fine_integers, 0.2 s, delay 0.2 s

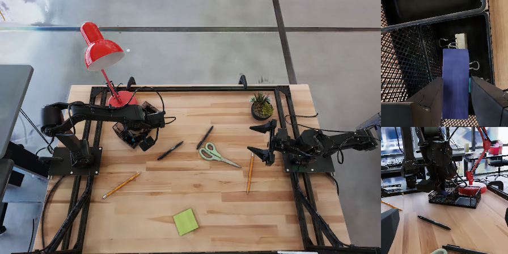R 30 -220 192, 24 97 1, 97 -24 -7, 80. L 116 247 53, 23 20 -95, -73 -61 -31, 19. Camera -305 23 1026, 42 -2 -91, -2 -100 1
2986,-22040,19221,-14003,-10266,-13388,7980,11589,24722,5330,-25794,12077,-1824,1859

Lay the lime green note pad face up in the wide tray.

2986,-22040,19222,-13990,-10249,-13392,7980,11467,24857,5237,-25688,12067,-1735,3359
